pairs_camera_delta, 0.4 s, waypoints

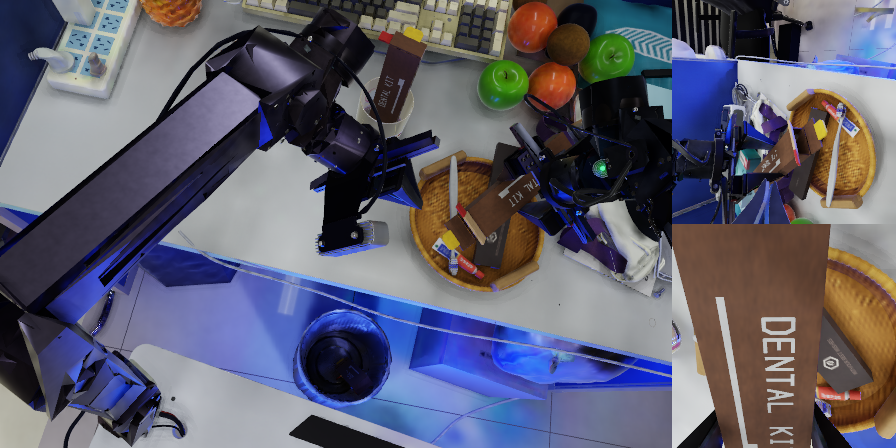R 238 -43 706, -29 7 95, 58 81 12, 44. L 85 -24 570, 71 49 51, -66 19 73, 0. Camera 755, 8 -31 -95

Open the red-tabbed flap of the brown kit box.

R: position x=-16 y=-36 z=+36 rotation rx=+4.6 ry=+18.3 rz=-16.1 grip=-15 | L: position x=-60 y=+10 z=-5 rotation rx=-23.0 ry=-22.5 rz=-32.6
